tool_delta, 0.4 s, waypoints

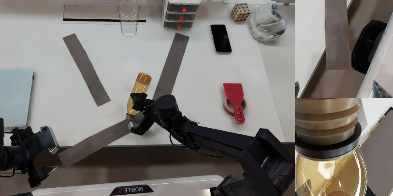R 22 770 349, -59 47 66, -64 -77 -2, 52. L -239 720 136, 43 87 23, 51 -2 -86, 84. Camera 859, 7 91 41, 100 -7 0

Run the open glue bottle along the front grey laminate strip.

R465475489510528535483 L464498584502500499492
